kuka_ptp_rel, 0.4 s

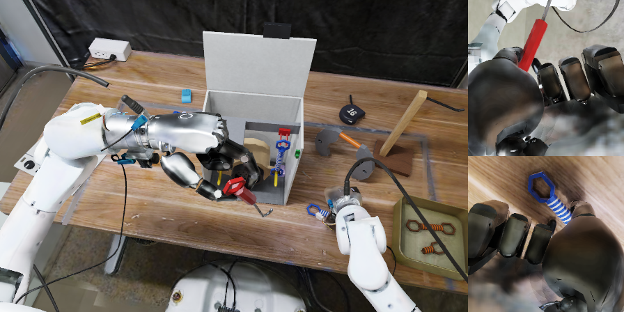R joints -66 -42 -23 -125 -78 -28 51, 444 -231 11, 1 0 -100, -98 22 -1, 33, tips 3 -136 244, 4 -177 244, 13 -140 144, 30 -147 140, 45 -146 123. L joints 54 41 1 -132 -25 -25 -56, 261 9 446, -49 -71 -49, 62 -69 37, 15, tips -37 146 235, -38 171 236, -17 145 148, 0 152 138, 18 158 127. Camera 38 -11 887, 54 7 -84, 14 -99 0

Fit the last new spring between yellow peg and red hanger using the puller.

R: PTP_REL {A1 -0.21, A2 -0.19, A3 0.37, A4 -0.11, A5 0.65, A6 0.46, A7 -0.31}
R: GRIP(9.7)
R: SET_thumb({thumb_x 4.3, thumb_y -10.1, thumb_z -4.7})
R: SET_index({index_x 2.5, index_y 9.9, index_z -4.3})
L: GRIP(0.0)
